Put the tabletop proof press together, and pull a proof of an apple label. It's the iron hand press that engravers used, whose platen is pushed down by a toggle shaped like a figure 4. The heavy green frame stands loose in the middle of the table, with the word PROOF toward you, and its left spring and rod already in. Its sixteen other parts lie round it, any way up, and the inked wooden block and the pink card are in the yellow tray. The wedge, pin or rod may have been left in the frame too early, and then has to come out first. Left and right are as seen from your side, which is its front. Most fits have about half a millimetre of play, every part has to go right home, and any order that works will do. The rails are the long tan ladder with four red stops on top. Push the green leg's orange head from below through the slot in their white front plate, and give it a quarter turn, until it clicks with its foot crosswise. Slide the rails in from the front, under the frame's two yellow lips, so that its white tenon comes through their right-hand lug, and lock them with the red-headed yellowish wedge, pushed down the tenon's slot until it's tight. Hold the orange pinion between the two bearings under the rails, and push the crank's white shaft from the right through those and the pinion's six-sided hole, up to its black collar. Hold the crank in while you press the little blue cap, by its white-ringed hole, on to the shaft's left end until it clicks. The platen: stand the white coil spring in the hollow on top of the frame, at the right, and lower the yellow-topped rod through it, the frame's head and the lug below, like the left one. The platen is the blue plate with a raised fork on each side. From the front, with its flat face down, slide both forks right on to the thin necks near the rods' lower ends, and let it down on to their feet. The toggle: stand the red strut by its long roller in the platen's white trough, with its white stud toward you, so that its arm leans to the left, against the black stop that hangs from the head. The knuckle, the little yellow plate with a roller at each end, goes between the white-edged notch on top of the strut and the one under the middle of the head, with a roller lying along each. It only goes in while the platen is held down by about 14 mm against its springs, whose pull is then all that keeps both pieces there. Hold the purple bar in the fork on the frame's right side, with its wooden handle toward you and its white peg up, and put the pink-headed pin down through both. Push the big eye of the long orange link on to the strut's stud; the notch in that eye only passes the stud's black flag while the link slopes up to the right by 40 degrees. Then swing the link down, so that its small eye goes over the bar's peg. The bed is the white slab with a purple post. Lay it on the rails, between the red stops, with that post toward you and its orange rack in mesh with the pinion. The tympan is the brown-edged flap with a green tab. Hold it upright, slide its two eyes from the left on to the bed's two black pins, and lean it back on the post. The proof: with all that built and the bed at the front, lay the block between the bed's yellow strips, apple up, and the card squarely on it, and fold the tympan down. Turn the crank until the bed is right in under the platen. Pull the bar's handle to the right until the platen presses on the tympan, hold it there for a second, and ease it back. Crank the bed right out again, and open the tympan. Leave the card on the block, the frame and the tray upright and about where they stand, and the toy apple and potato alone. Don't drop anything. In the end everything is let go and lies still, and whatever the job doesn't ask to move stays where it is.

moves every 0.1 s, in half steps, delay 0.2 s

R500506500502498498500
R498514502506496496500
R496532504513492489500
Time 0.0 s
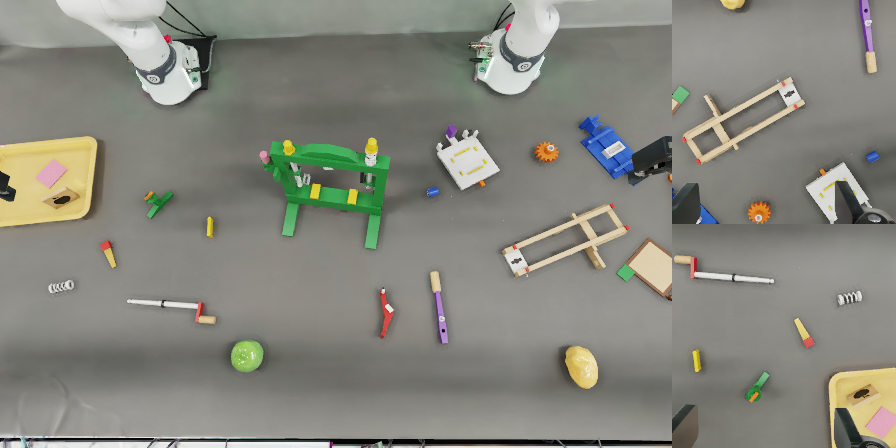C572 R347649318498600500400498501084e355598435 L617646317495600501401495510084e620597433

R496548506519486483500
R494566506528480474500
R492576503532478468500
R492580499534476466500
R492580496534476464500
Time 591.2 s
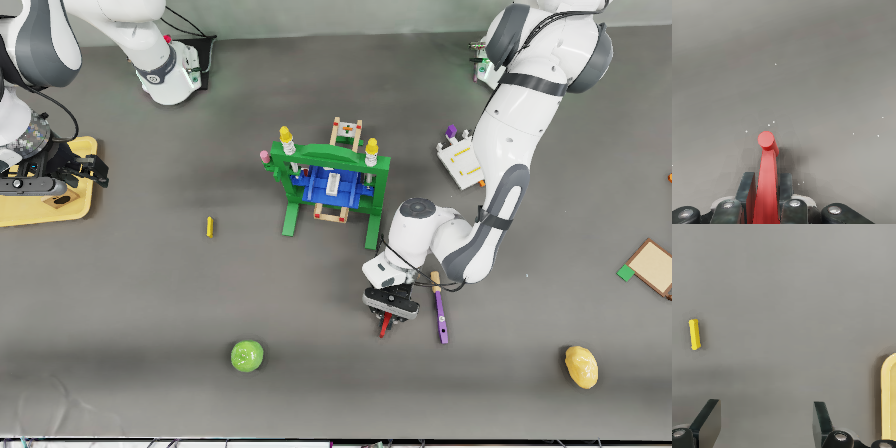C572 R360689343500600499400500501060e360594460 L518759273484581443405504531017e589650387

L500502500500500500511
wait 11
L500496502
L502490506
L503478516
L506464524
L511442541
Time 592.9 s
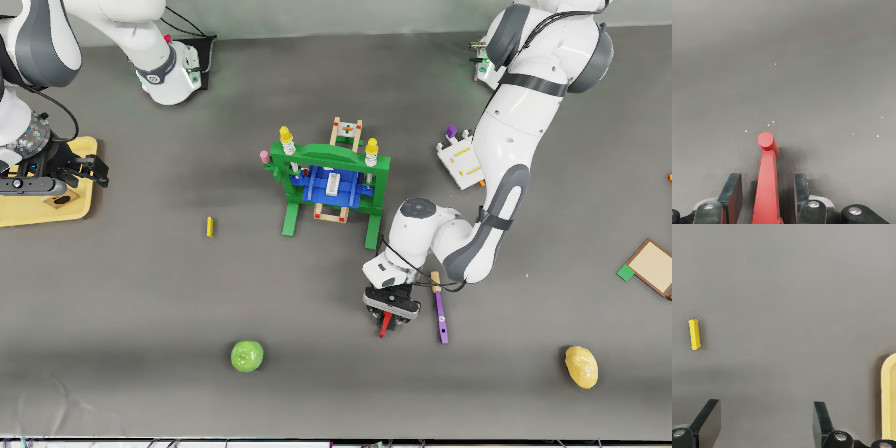C572 R360689343500600499400500501060e360594460 L518759273484581443405503531035e589650387

L517424555
L524414566
L530412570
L530426562
L529440552
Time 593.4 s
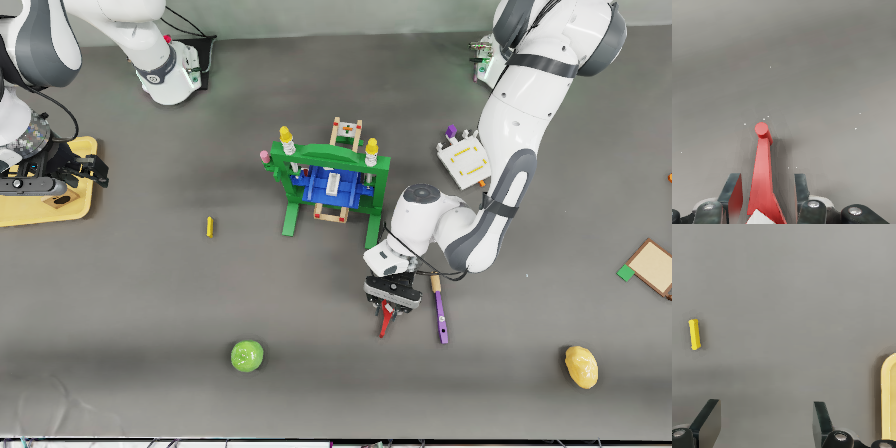C572 R360689343500600499400500501060e360594460 L518750279482581443405501531035e591641391

L524464536
L519480521
L513492511
L510494505
L508494501
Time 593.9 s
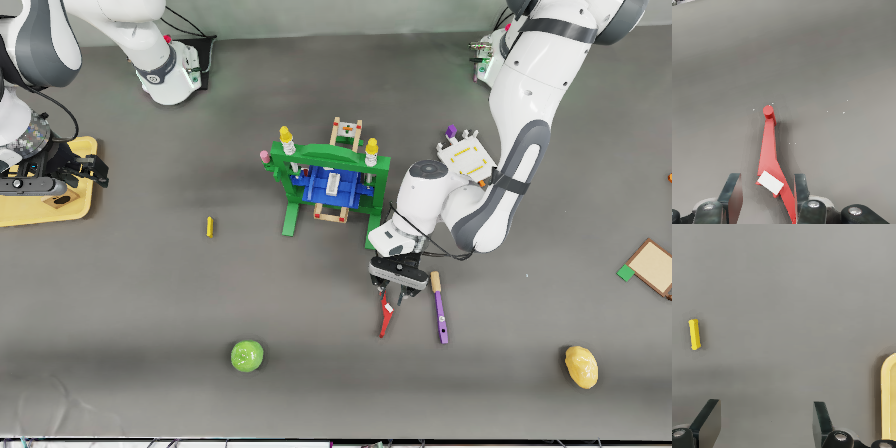C572 R360689343500600499400500501060e360594460 L520742287483581444405502531035e593630396

L506490498
L504490498
L502490500
L500492502
L500496502
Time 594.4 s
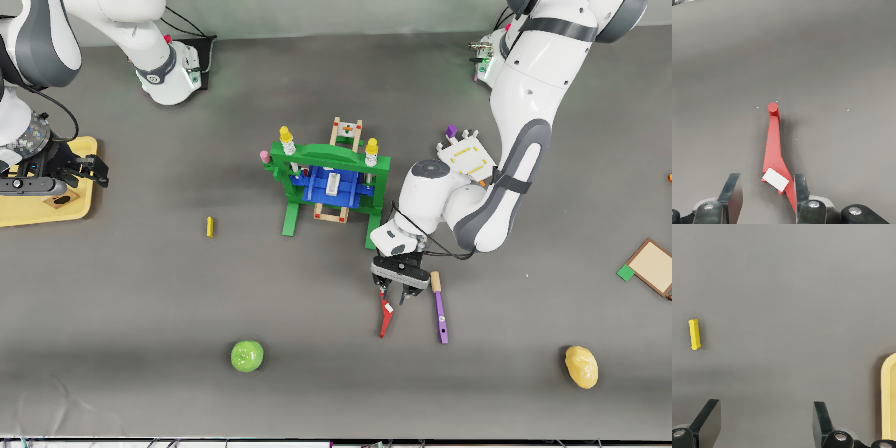C572 R360689343500600499400500501060e360594460 L522742287483581443405503531035e593629397

hold
hold
L502504498
hold
hold
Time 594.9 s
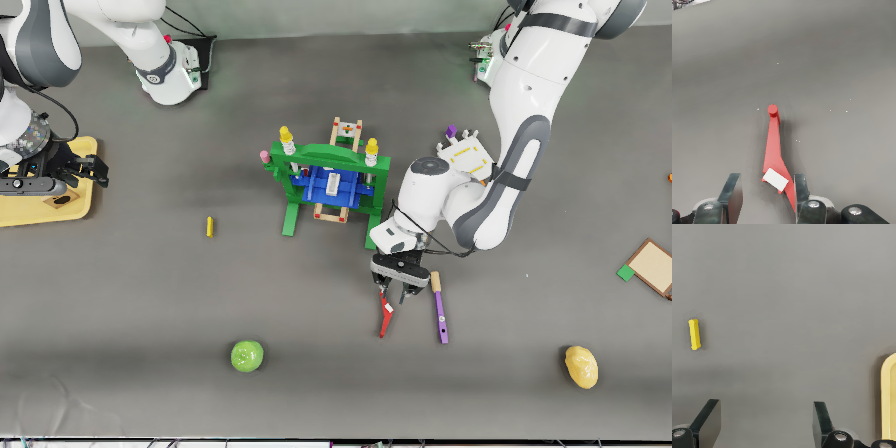C572 R360689343500600499400500501060e360594460 L522741287484581443405503531035e592629397

hold
L497508492
L495514486
L490532469500502500500
L485550455
L482564441502504502500
L480570435
L478566434
L479548449
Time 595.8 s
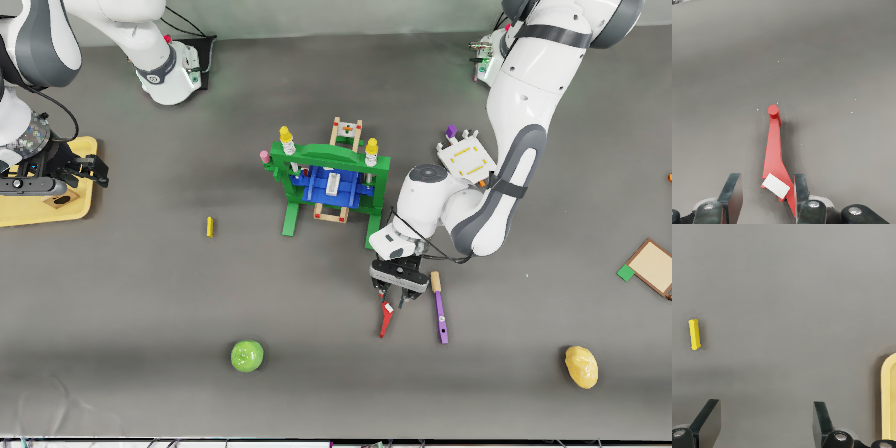C572 R360689343500600499400500501060e360594460 L521746284484581443405503531035e592633395

L479536457
L480528463
L482524465
L486524469
L488526471
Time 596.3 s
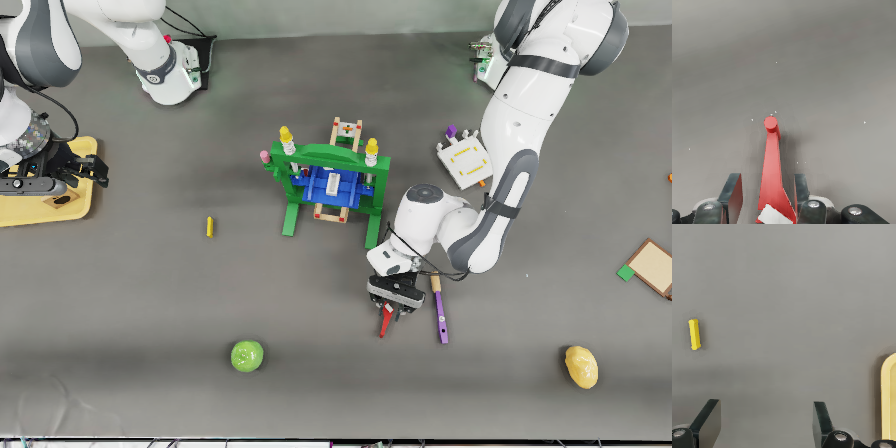C572 R360689343500600499400500501060e360594460 L519753278483580443405503533035e591642390

L490528473
L492526475
L491524477
L491522479
L493520482
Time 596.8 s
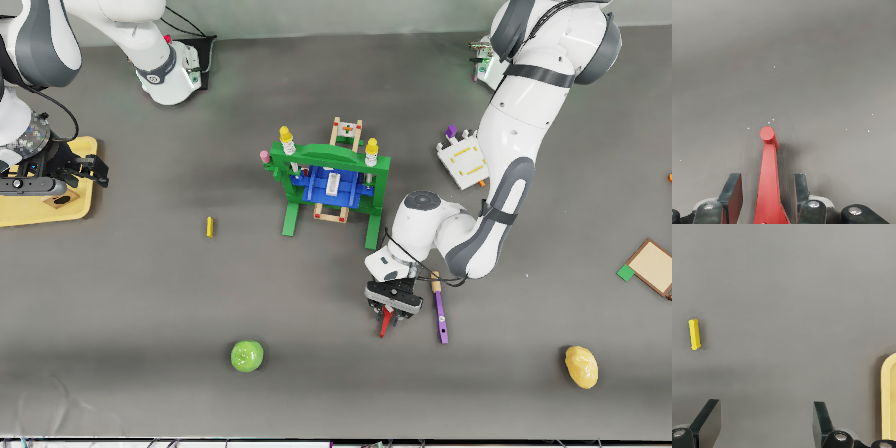C572 R360689343500600499400500501060e360594460 L518756275482580443406503533035e590646388

L493518484
L495514486
L495512488
L495512488
L495512488
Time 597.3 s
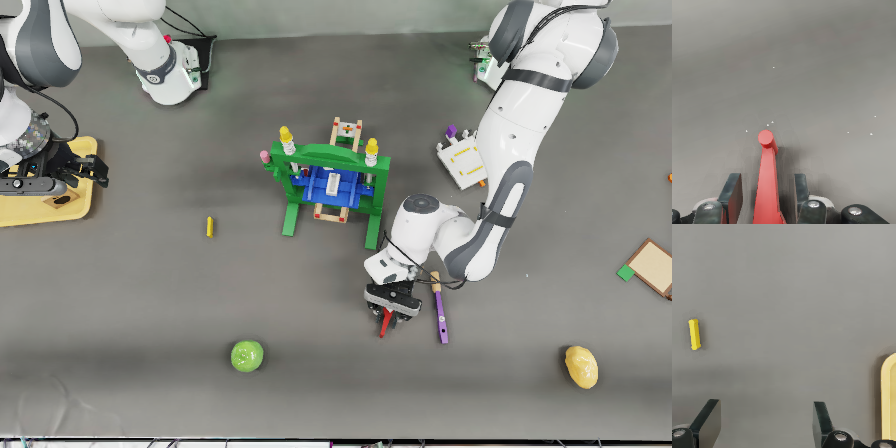C572 R360689343500600499400500501060e360594460 L518757274482580442406503533035e590648388

L497512490
L497510492
L498506496
hold
hold
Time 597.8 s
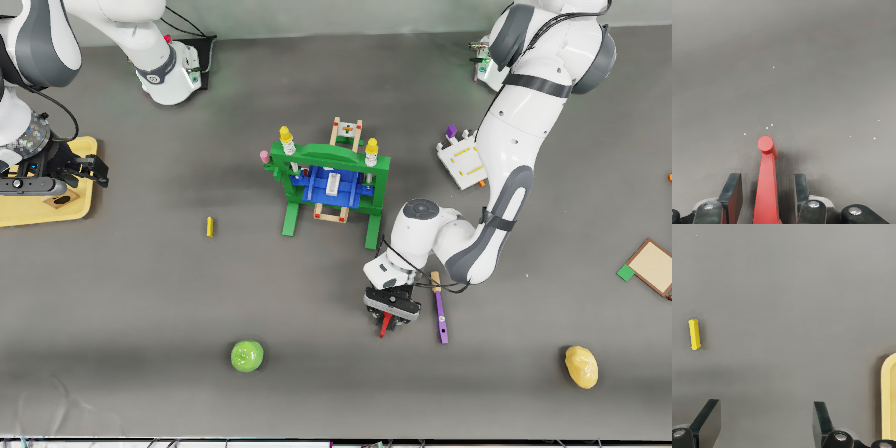C572 R360689343500600499400500501060e360594460 L518759273482581444405502532035e591650387

L498496502
L500496502
L502496504
L502498504
L502498504
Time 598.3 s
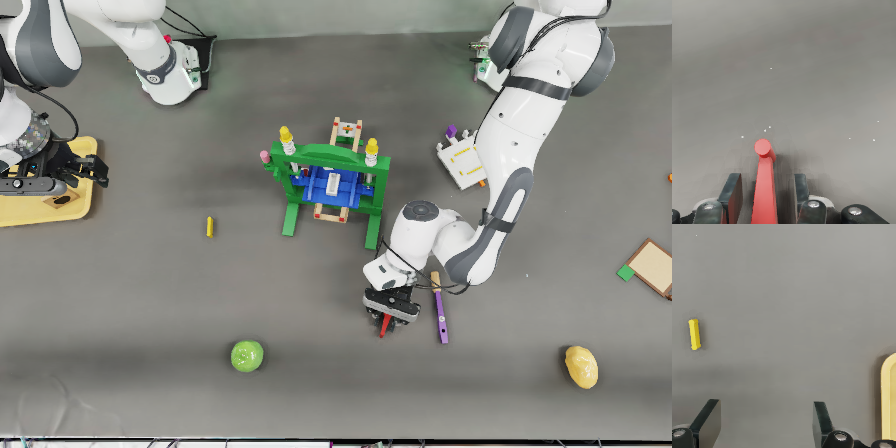C572 R360689343500600499400500501060e360594460 L517759272482581444406502533035e591651386

L502498504
L502498504
L502498504
L502498504
L502498504
L504498502
L504498502
L504498502
L504500502
L504500502
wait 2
L500500500500500502464
L498500500500500502464
L498500500500500502466
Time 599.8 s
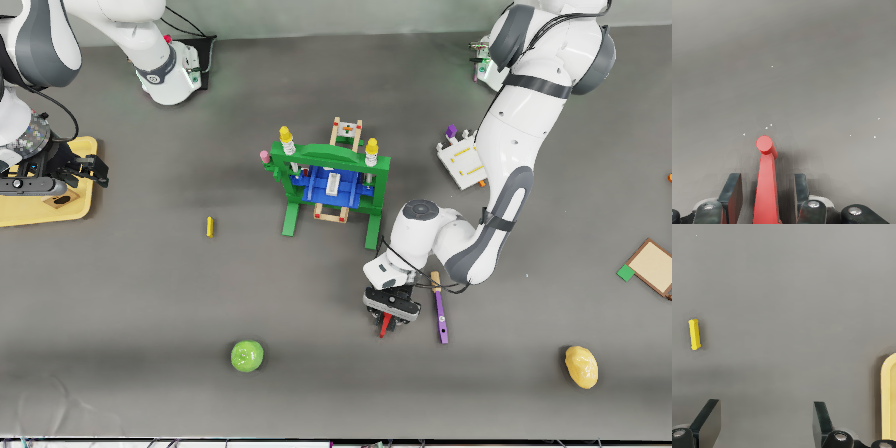C572 R360689343500600499400500501060e360594460 L518759273482581444406502533035e591651387

L498500500500500502481
L498500500500500502484
L498500500500500502484
L498500500500500502484
hold
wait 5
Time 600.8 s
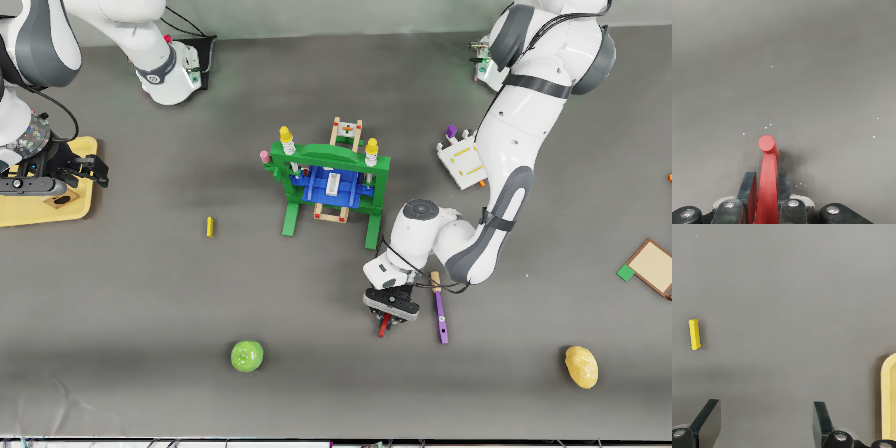C572 R360689343500600499400500501060e360594460 L517759273482581444406502533015e591651387

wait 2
R506502500502504500500 L500492498
R512502501504506500500 L500484498
R530506500510516503500 L500462500
R544508501516524503500 L502444502
R558508498520532503500 L505422514
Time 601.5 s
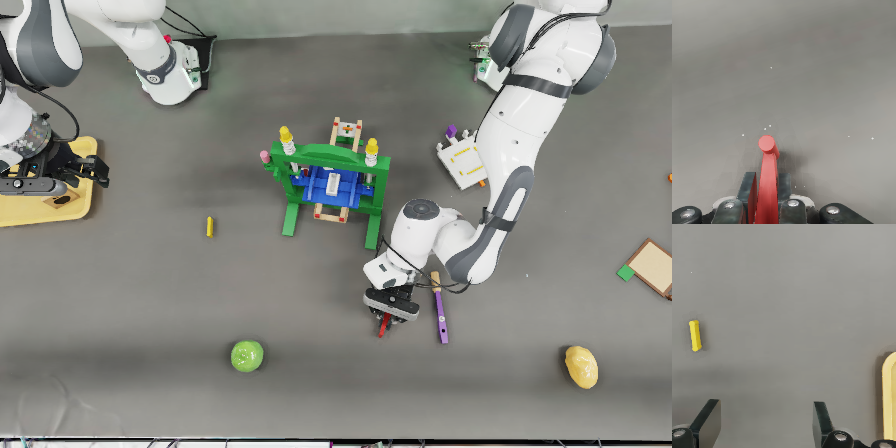C572 R361689343500600500400500503060e360594459 L517758273482581444406502533015e591650387

R567508492524536506500 L510410529
R551506489520530505500 L512426531
R549506487520528505500 L519428543504502494490
R549506487520530505500 L523430554504502494490
R547504491520528505500 L523438556504502494490
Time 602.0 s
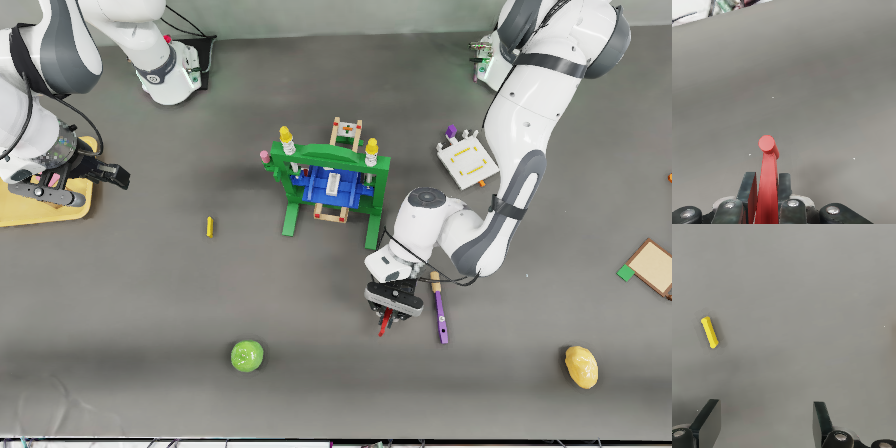C572 R371691344498599510403496523060e361595453 L517744273480579442406500533015e593641390

R551504491520528505500 L521430555504502492490
R555504491520528505500 L519422555503502492490
R553504491520528505500 L517420551503504490490
R555504491520528503500 L513412545501506488490
R555504491520528503500 L511408541499508486490
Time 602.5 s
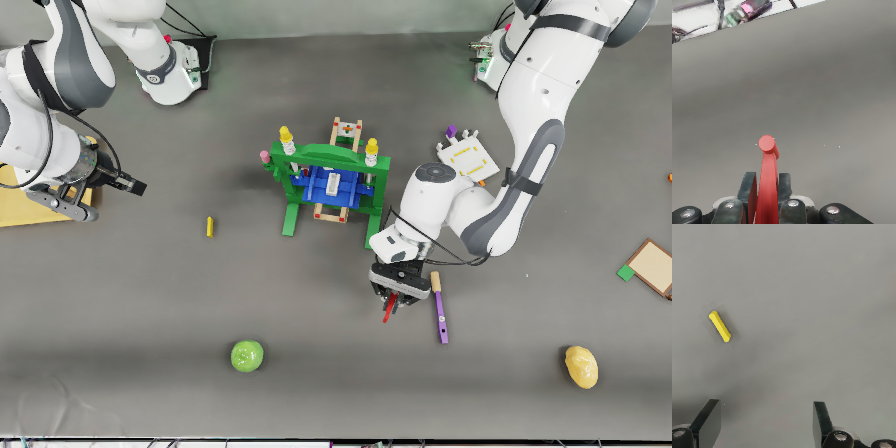C572 R380692344499598521409490541060e360596444 L519731281480579443406501534015e596628396

R557504492520530503500 L510404537499510484490
R547502493516522501500 L508430527499510486490
R550502495516522499500 L508430525499510484490
R552500497516524499500 L507426522499512484490
R560500500518528499500 L503416522499514484490
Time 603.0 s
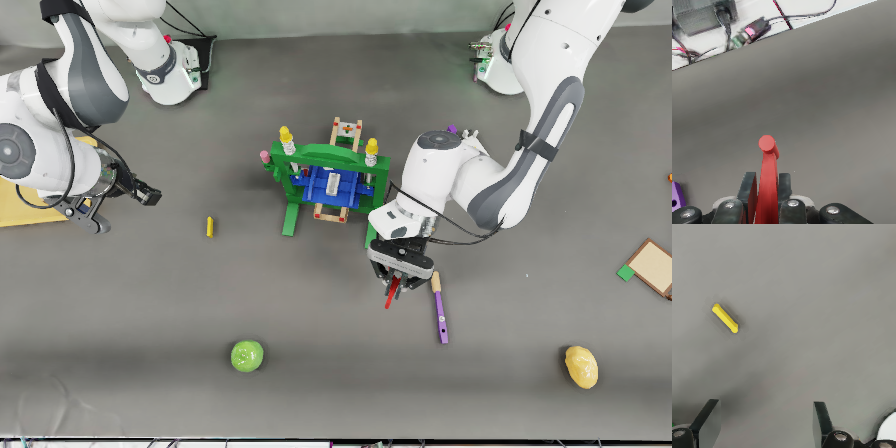C572 R388694343499595530419482555060e361598435 L519715286482579442407505536015e599618404

R556498500516522497500 L503430518499512486490
R560500498516522495500 L505422518497510484490
R562500498518524495500 L505420520497512484490
R566500500518528495500 L503410522497512484490
R556498500516522495500 L503426518499510486490
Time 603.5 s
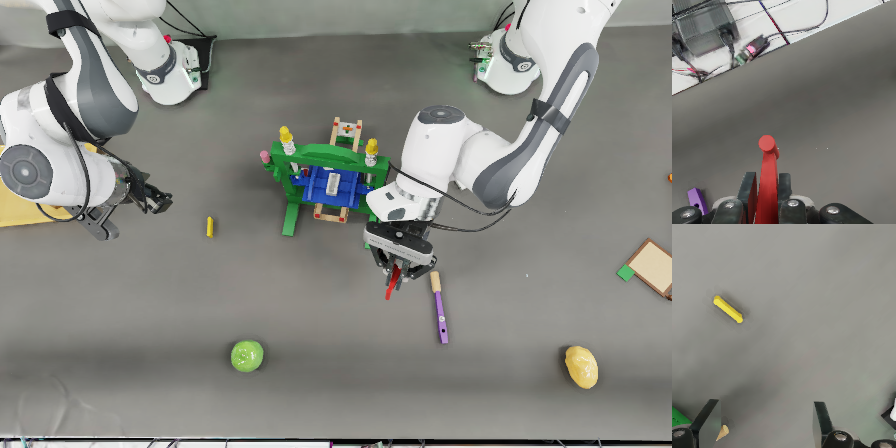C572 R395695343501593536428476565060e361600428 L518702289483579441409511541015e601612410

R560498500516524495500 L505422520497512484490
R562498500518526497500 L502418524497514482490
R568498500520530497500 L500410526495516480490
R558498500516522495500 L503430522497514484490
R560498498518524495500 L502426526495516480490
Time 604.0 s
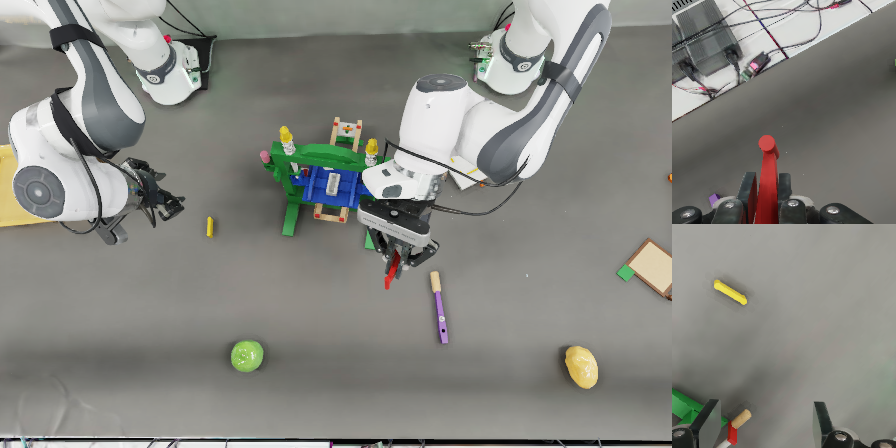C572 R402696343506590542440469574060e362603423 L517687292484578440413518545015e603607416

R562498500518526497500 L500424530493518478490
R566498500520530497500 L498418534494522474490
R574500499522532497500 L495410542492524471490
R578500499524534498500 L495406548490526467490
R572500499522532497500 L497416546490526469490
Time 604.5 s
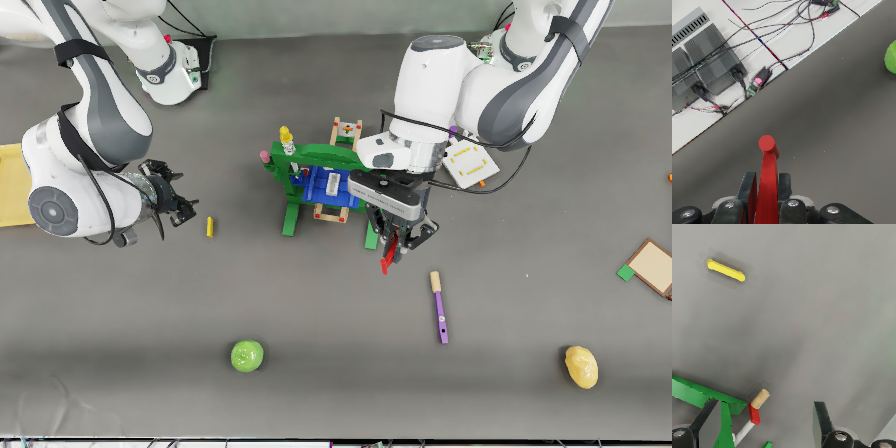C572 R411697343513587548454462580060e363606417 L516674297486577437420528552015e604603423

R574500497522534497500 L497418550488528467490
R578500497524538498500 L495422554488530465490
R566496498520530497500 L497438544490524469490
R572498499522534499500 L495436550488526467490
R578498497524538500500 L493434554486530463490
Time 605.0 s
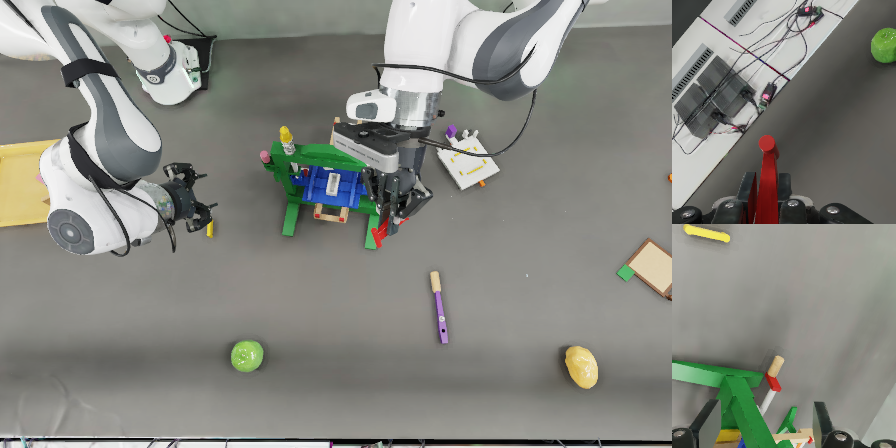C572 R423699343522581554473452584060e364610411 L513659306488574434435545561015e604599432

R588500498528544500500 L490434560483534457490
R595502494528546500500 L490432565481536455490
R597506490528548502500 L490436567479536455490
R597506488526548502500 L492440566479536453490
R597506490526548502500 L494448564477536452490
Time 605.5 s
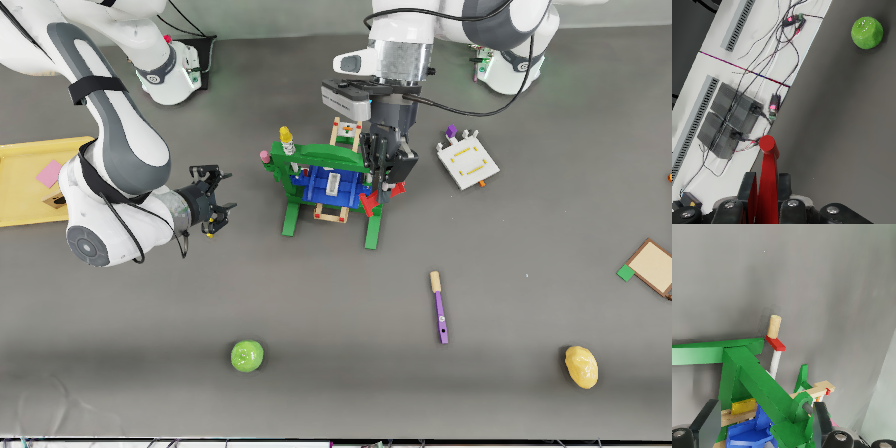C572 R436699343534574558496440580060e366614407 L509649316488571430458560568015e605596441

R595504490526550502500 L494454562475536452490
R593504492526550502500 L492462562475538452490
R593506494526550502500 L490466561475538452490
R590508498526550502500 L488472561475538454490
R588510500526550502500 L484476559475540454490
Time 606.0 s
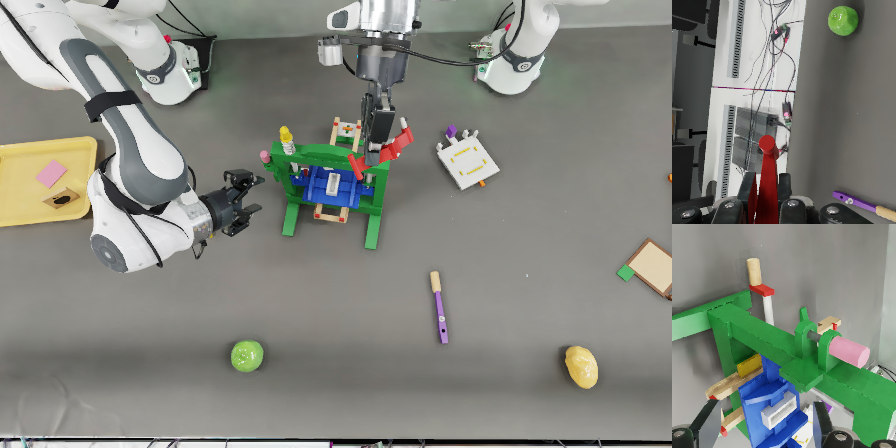C572 R452701341549567556522429566060e369616405 L506643329488565425490574566015e606594452

R586510501526550504500 L482484559475540456490
R586510501526550504500 L482490561473540456490
R578508501524546504500 L482498561473540456490
R570506502522542501500 L480504563473540456490
R552504503516534501500 L480510563473542456490
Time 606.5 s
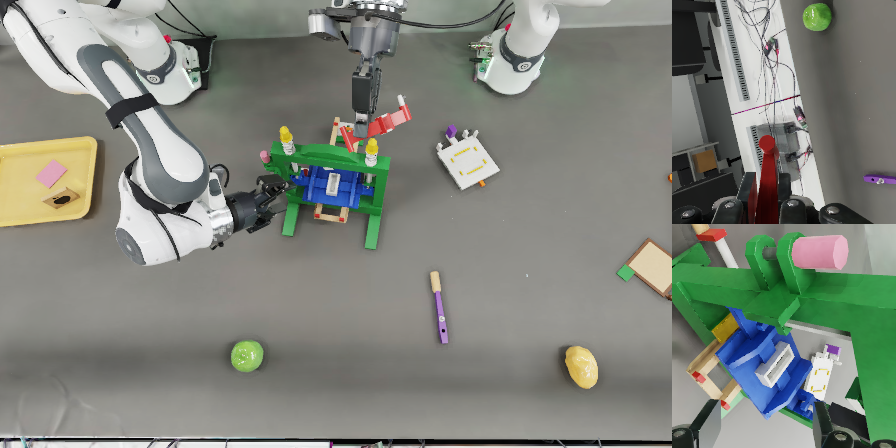C572 R468703340563561548542421545060e372617405 L503643341486560421523579556015e608593461

R538502502512526499500 L480516563473542456490
R522498503508518499500 L480526563473542456490
R512492503506512498500 L480532563473540456490
R508490503504508498500 L478540561475540458490
R508490504502506496500 L476544561474538460490
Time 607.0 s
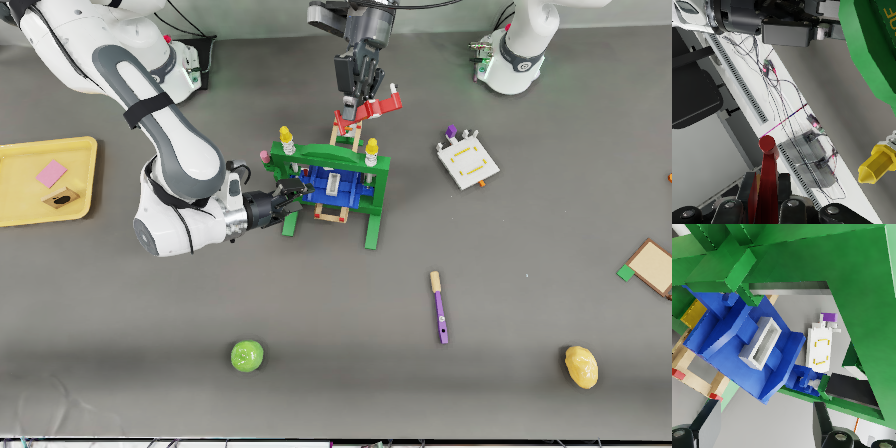C572 R476705340568559543550419531060e374617405 L499651353480554419553576538015e610594467

R508490504500506496500e511490517 L481530545478530469490
R508490504500506496500e513490517 L482534539480528471490
R504492504 L480536537480528473490
R499494508 L478536533480526475490
R498496506 L478546531481524479490
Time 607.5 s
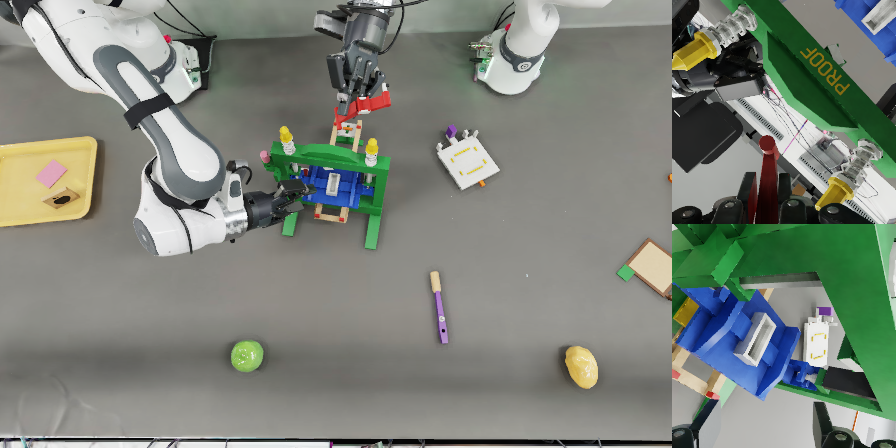C572 R477705339570558542551418527060e375617406 L497664363475552418573566519015e610594470

R496498502 L474556526485522483490
R496502500 L473564522487520485490
R498504498 L469572516489518485490
R502504498 L467576512489516487490
R504502498 L467578508489514489490
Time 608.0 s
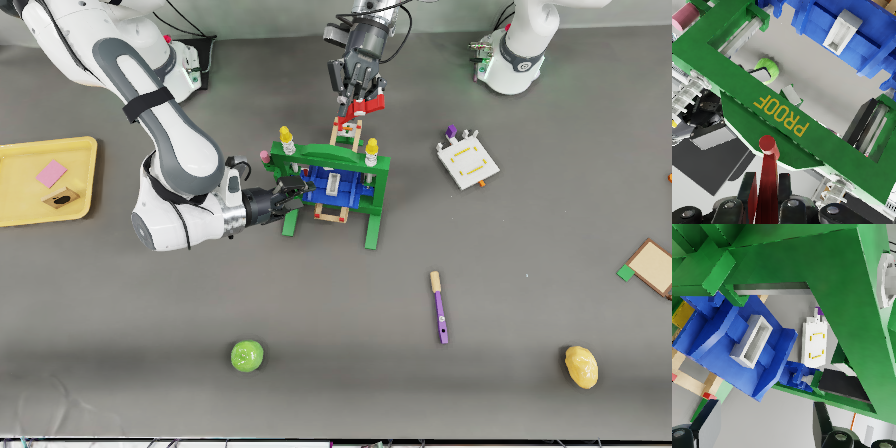C572 R477704340571558541550418528060e375615408 L497677370471549418583556504015e609594470

R504500498 L468552502490512493490
Re514502501 L466552502492512494490
Re514502503 L464552500490512493490
L464562502488512493490
R502496502 L464550504490510495490
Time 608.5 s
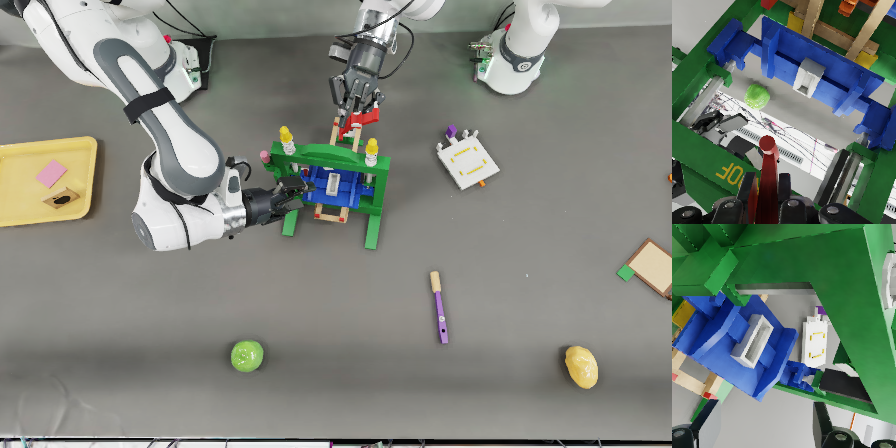C572 R477704340571558541550418528060e376615408 L497693374470550419587549497015e605594461

R500492502 L462554504490512497490
R498492500 L458548501490512497490
R498494498 L458544501490512499490
R500496498 L458534503492510499490
R502500498 L456524497492510501490
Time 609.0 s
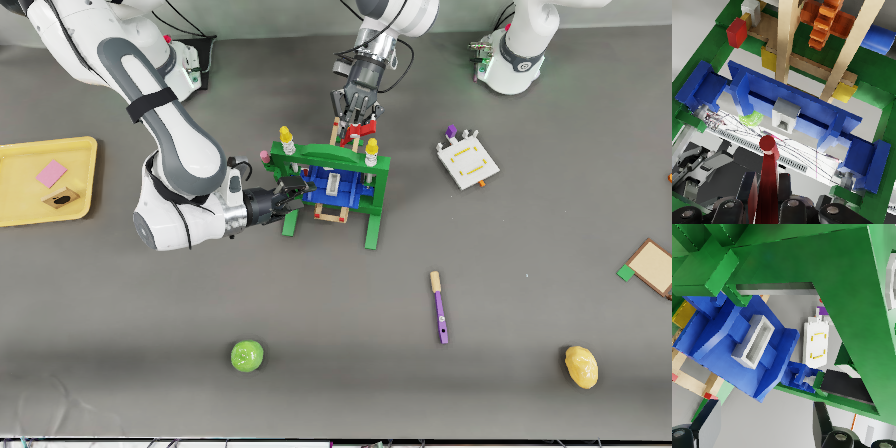C572 R477704340571558541550418528060e377615409 L497707375469549419590543492015e601595450

L454514491490508501490
L455504487490508503490
L453498487492508505490
L451490481492508505490
L451482475492506507490
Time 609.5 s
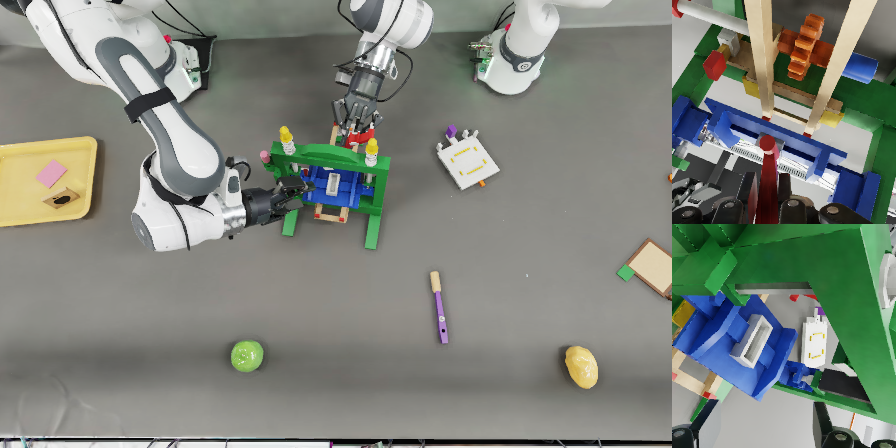C572 R477704340571558541550418528060e377615409 L497716376469550419591539489015e597598442

Re512502503 L452476469492504507490
Re514502503 L454476473494504508490
L453476475494504508490
L455476477492506507490
L455476479492506505490
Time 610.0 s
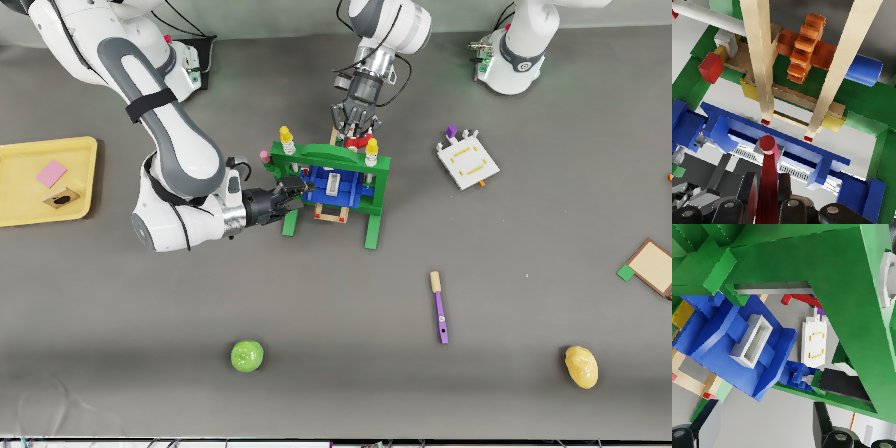C572 R477704340571558541550418528060e378615409 L496717373468550419591539489015e596599439

L457476483492506505490
R496500498 L459476485494506506490
L459476485494506506490
L459476485492506505490
L459476485492506505490
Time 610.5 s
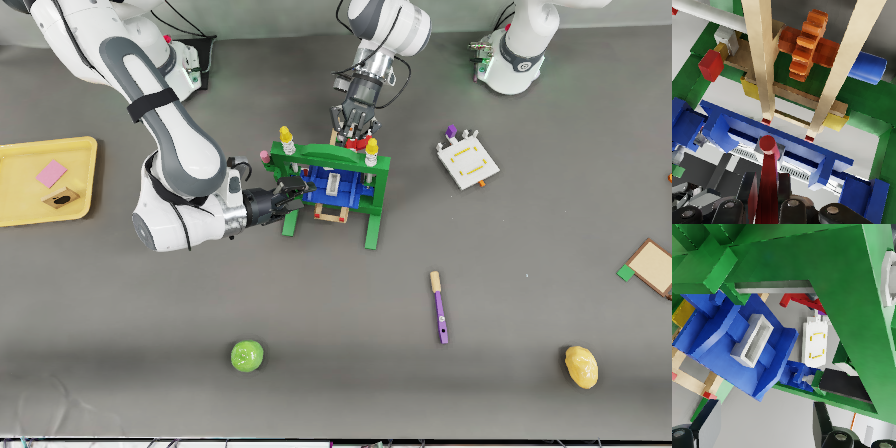C572 R477704340571558541550418528060e379615409 L495717372468550419591540488015e596599437

L465480488494504506490
L476490494
L486496499
L496500502
L500498504
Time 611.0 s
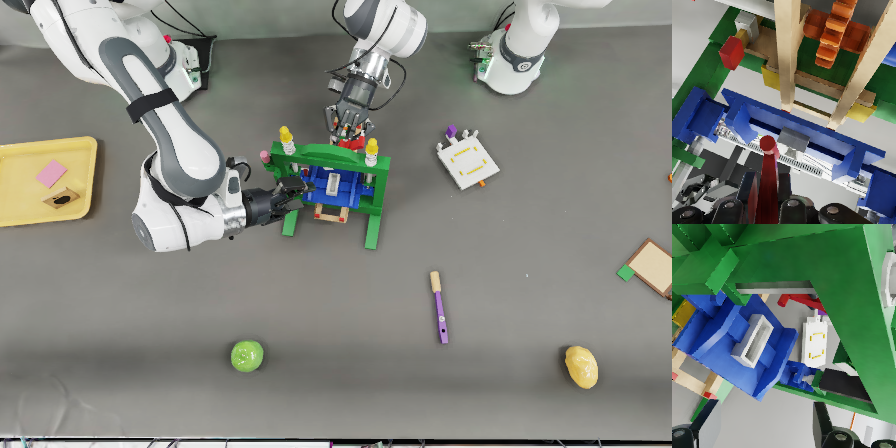C572 R477704340571558541550418528060e379615409 L490714370465547419590541485015e595600436

L502496502
L504496502
L504496502
L504496502
L504496502
L504496502
L504496500
L504496500
L504496500
L504496500
L504496500
L504496500
L504496500
L504498500
L504500500
hold
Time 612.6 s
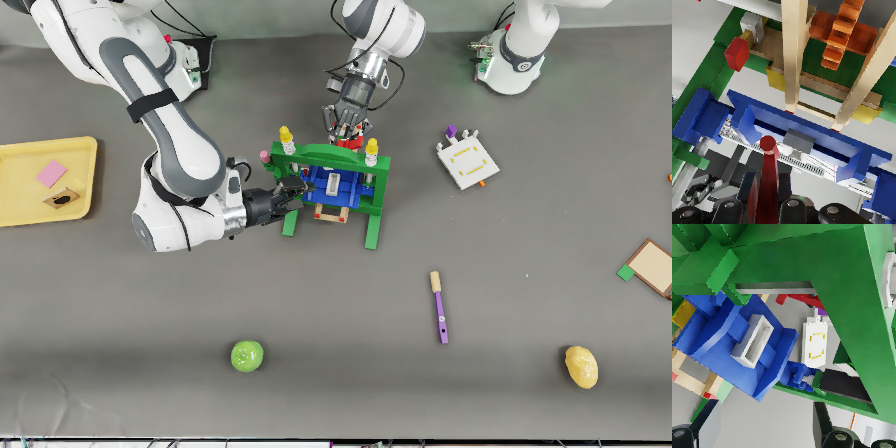C572 R477704340571558541550418528060e379615409 L490714371465546419590542484015e595600435

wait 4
L498500496
L499502492
L495502482502498500490
L494502470
L489502455504496500490
L485504445506496500490
L482508439508496501490
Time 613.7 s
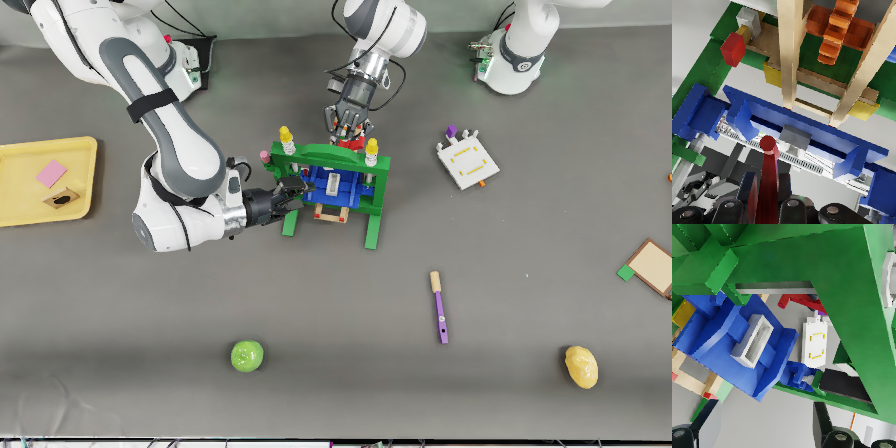C572 R477704340571558541550418528060e379615409 L491714369465546418590542485015e595600435

L478518442510498499490
L477524456510500497490
L478530461511502491490
L480530465511504487490
L482530471511504487490
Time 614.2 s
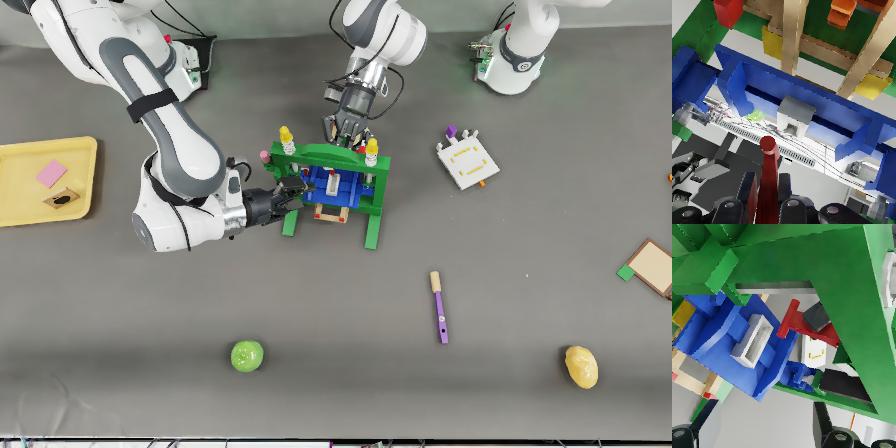C572 R477704340571558541550418528060e379615409 L491711361468545417589544490015e596601433

L486528473513504485490
L492530475513504481490
L494530474513502479490
L496530470513502479490
L494528470513502483490
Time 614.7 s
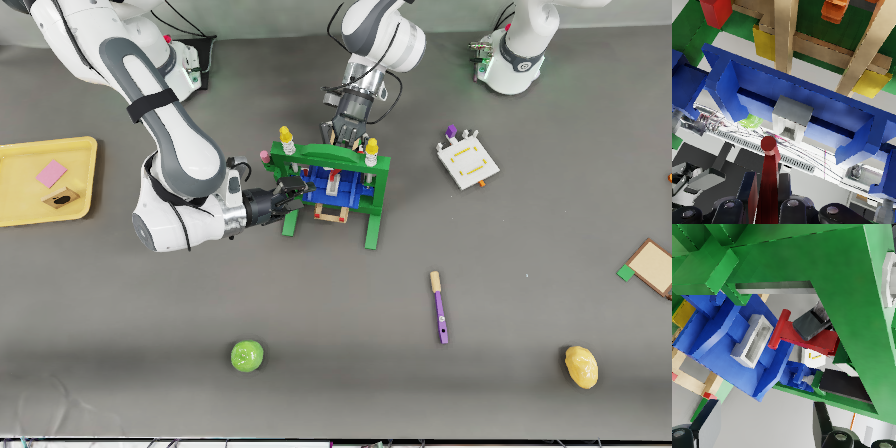C572 R477704340571558541550418528060e379615409 L490713358469549418591539489015e595602430

L492528469511502485490
L492528471511500489490
L494530476511500491490
L493530484510500493490
L493530488510500493490
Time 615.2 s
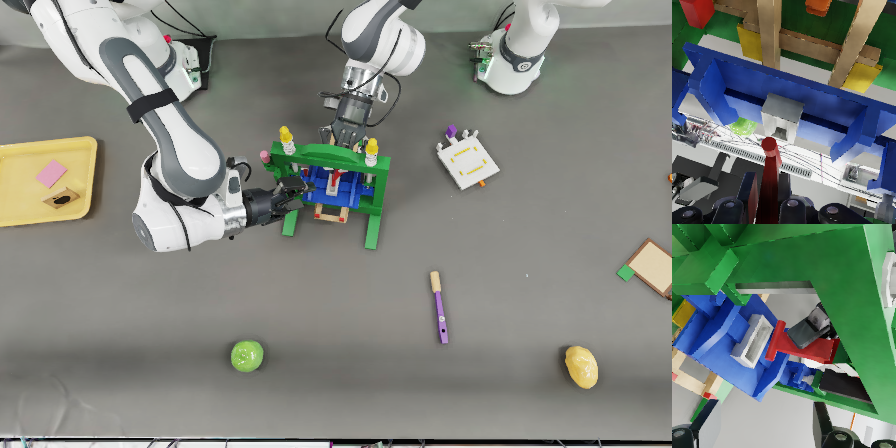C572 R477704340571558541550418528060e379615409 L490713356472552419593534489015e595602429

L495528490510500493490
L495526490510500493490
L495524490508502493490
L495518492506502494490
L494512498
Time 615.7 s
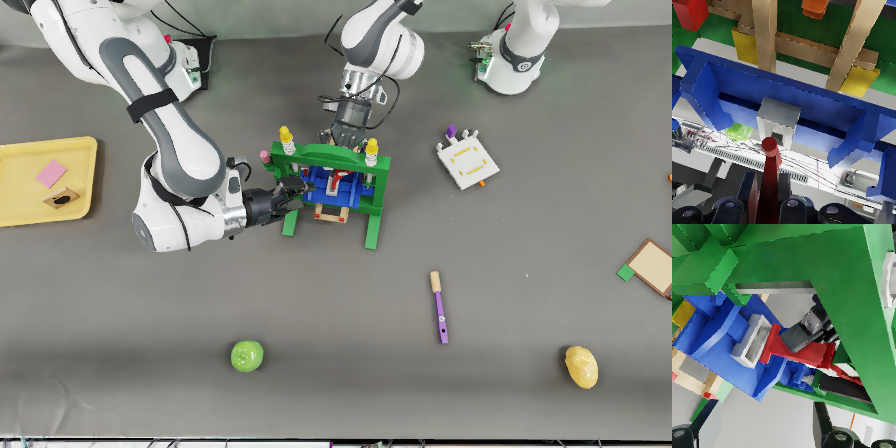C572 R477704340571558541550418528060e379615409 L490715355473554420594533490015e595603427

L496504502
L498500506
L501500508
L501500508
L501500508
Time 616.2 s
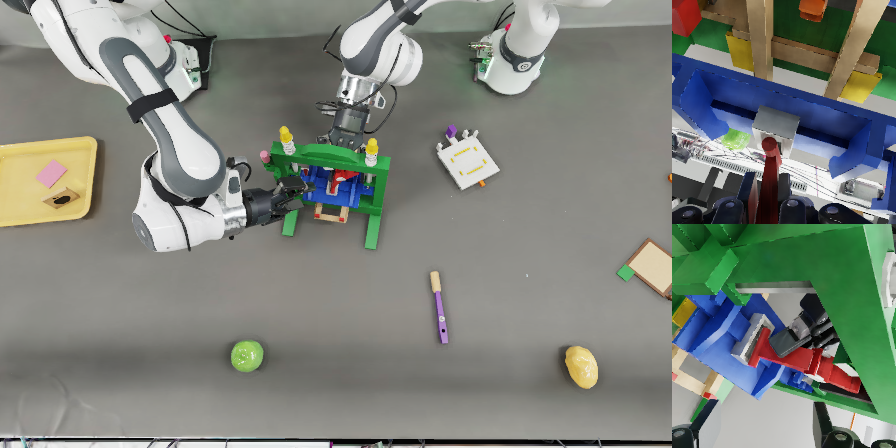C572 R477704340571558541550418528060e379615409 L489717353474557422595531491015e594605425

L501500508
L501500508
L501500508
L504500506
L504500504
L504500502
L506500502
L506500502
L506500502
L504498500
L504496498
L502496498
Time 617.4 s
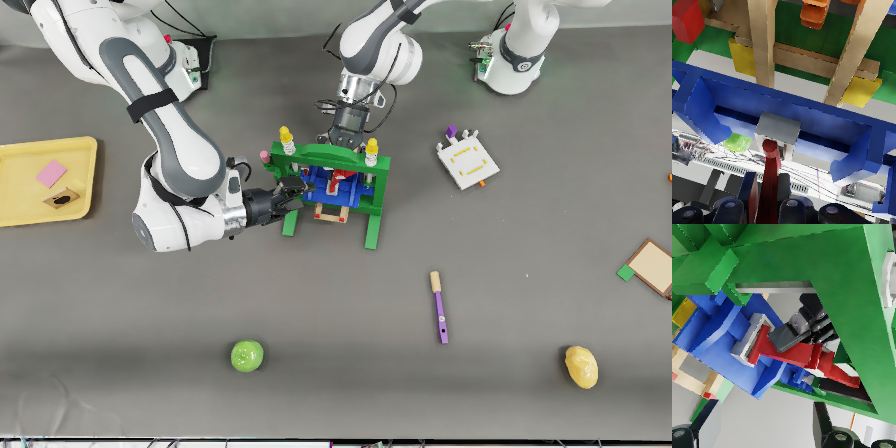C572 R477704340571558541550418528060e379615409 L489718354473557422595531490014e594605425

L502496496
L502496496
L502496496
L500496496
L500496496500502502490
L500496496502502502490
L500498498504504500490
L500498498506506500490
L500498498508508501490
L500498498508510501490
L500500498508510499490
L500500498508510499490
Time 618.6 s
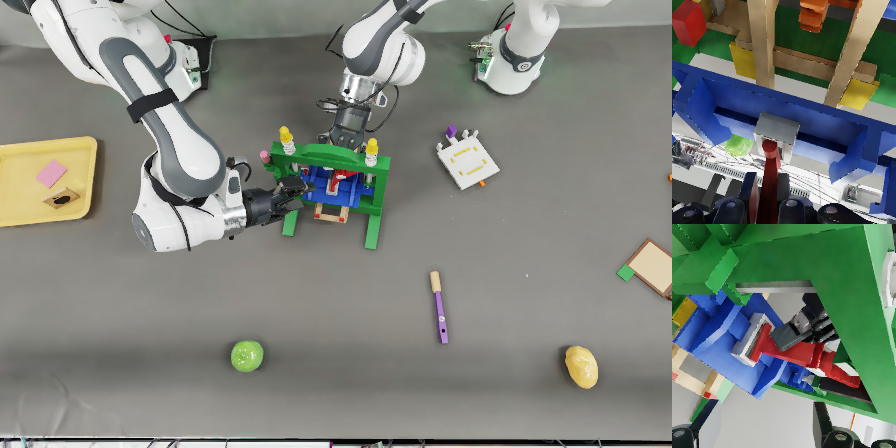C572 R477704340571558541550418528060e379615409 L489717355472559424594532489014e595604425

L498498498506510498490
L498496498506510498490
L496496498504508498490
L496498500502508498490
L496498500502506498490
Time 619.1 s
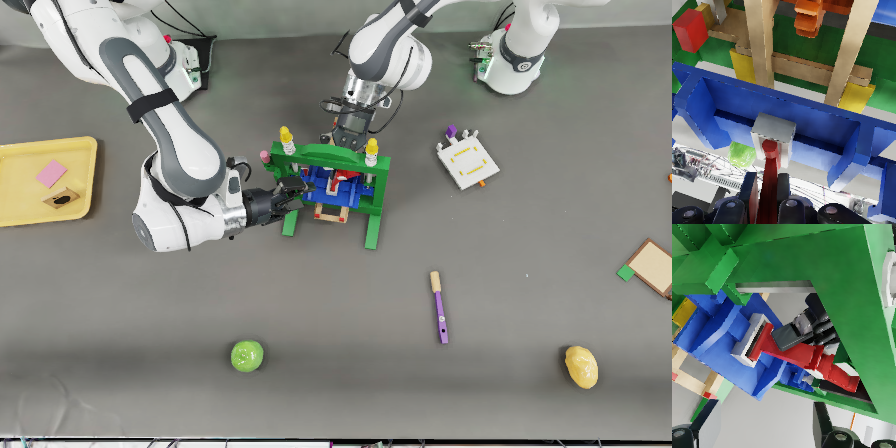C572 R477704340571558541550418528060e379615409 L490718355468562428594533487014e596604425

L494498500
L494498500
L494498500
L496500500
L496500500
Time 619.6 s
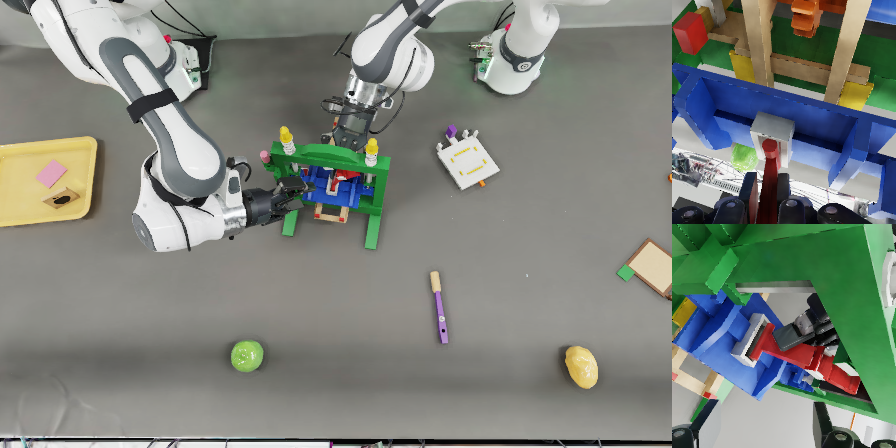C572 R477704340571558541550418528060e379615409 L490718355467563430594532485014e597603425

L496500500
L496500500
L496500498
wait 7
L498506498
L500508498
L500510498
L500514498
L498514498
L498516496
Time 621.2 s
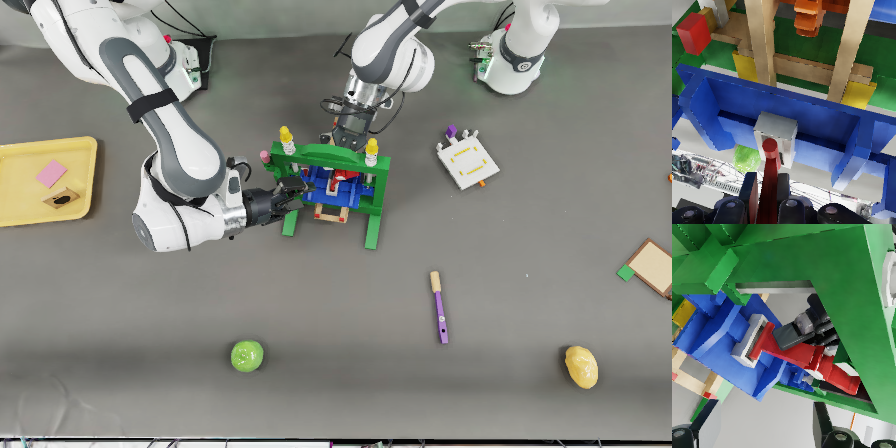C572 R477704340571558541550418528060e379615409 L489718355467564430593532485014e597603425

L500516496
L500518498
L500516498
L500516498
L500514498
L500514500
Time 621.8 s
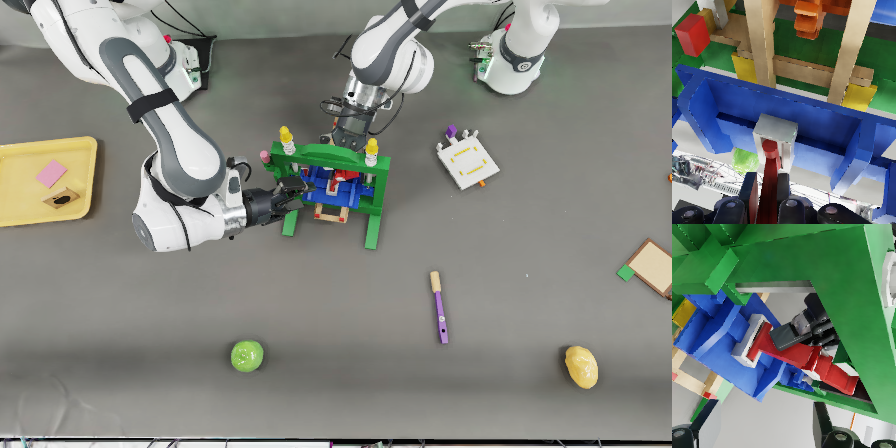C572 R477704340571558541550418528060e379615409 L489718355467564431593532485014e597604424

L500512500
L500506498
hold
hold
hold
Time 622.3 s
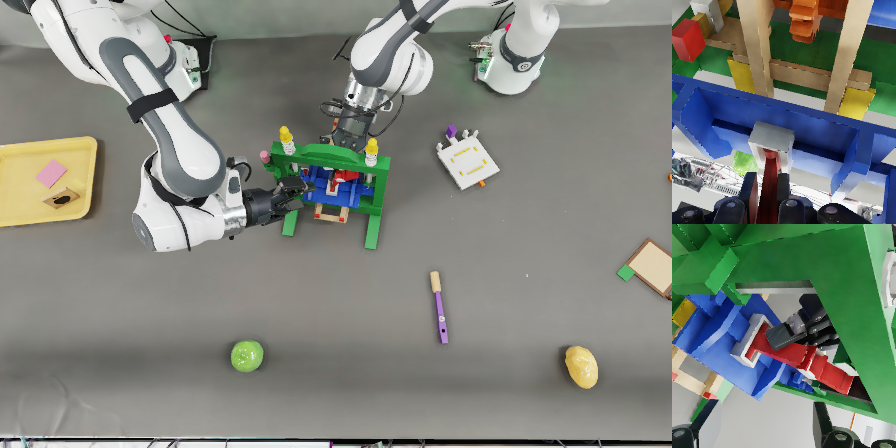C572 R477704340571558541550418528060e379615409 L489719355467564431594531484014e597604424

L502504500
L502504500
L502504500
L502504500
L502504500
